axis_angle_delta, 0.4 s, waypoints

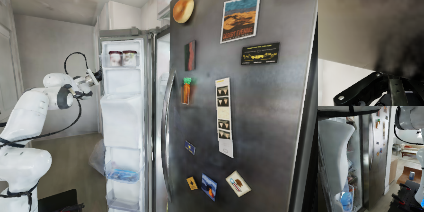R 536 596 1506, 86 -22 47, 45 -11 -88, 0. Camera 187 -719 1416, 51 84 -16, 85 -52 1

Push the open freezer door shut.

position: -2.4 -2.0 0.0; rotation: -0.05 0.73 -0.69 1.2
